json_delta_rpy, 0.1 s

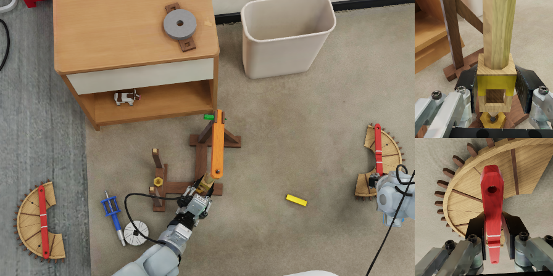R 370 -519 63, 41 -27 -87, 28 95 -16, 18. L 433 3 111, 76 -55 -35, -64 -73 -23, 34. Camera 97 64 1443, 33 -6 -94, -18 -98 0

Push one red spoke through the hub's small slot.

{"right": {"position": {"x": -1.0, "y": 0.6, "z": 10.1}, "rotation": {"roll": 0.0, "pitch": 0.1, "yaw": 0.1}, "grip": 0.00}, "left": {"grip": 0.00}}
